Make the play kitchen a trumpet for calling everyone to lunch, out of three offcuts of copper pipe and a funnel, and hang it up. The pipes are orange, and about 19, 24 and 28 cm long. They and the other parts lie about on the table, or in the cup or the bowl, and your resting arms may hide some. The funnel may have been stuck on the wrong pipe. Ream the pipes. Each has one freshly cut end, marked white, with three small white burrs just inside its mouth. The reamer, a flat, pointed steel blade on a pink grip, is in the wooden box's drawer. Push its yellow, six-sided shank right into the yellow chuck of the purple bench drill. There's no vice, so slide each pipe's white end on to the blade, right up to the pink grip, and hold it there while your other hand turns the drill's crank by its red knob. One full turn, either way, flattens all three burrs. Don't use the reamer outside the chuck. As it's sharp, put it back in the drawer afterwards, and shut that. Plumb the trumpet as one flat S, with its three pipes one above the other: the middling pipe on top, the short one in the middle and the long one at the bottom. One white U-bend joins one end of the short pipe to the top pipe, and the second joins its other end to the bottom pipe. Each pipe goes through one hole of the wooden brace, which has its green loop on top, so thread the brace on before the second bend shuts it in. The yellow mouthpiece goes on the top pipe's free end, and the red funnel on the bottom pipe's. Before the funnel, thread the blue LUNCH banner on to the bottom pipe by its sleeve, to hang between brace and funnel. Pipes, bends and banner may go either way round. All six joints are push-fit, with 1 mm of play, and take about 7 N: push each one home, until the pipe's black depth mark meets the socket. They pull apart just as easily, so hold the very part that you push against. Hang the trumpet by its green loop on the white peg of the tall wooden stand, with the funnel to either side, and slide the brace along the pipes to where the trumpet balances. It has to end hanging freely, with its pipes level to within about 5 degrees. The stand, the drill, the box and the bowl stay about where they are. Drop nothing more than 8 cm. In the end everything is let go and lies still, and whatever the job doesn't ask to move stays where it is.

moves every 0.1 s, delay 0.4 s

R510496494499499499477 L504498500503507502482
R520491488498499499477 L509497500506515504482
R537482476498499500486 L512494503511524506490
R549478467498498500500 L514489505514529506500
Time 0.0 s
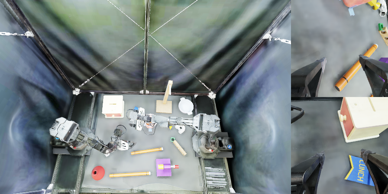C563 R477770345428564526516479596057 L485794309567567532574437476058

R556479457498497500500 L511488507519535507500
R560484455497497500500 L508488509522539509500
R561488454498497499500 L500490512526544511500
R562490454498497499500 L494491515529547512500
R561495452498497498500 L484494520532551514500
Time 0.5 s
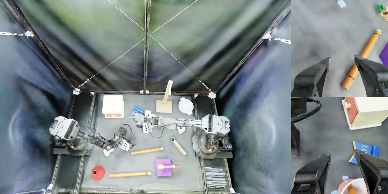C563 R496766333429567522514483597038 L488794309568572516562456435044

R561497451498497498500 L477495524534553516500
R559500451499496498500 L468496530536553520500
R558502451499496498500 L462496535537554522500
R557506450499496497500 L458494542537553524500
R557509449499496496500 L456491547535551526500
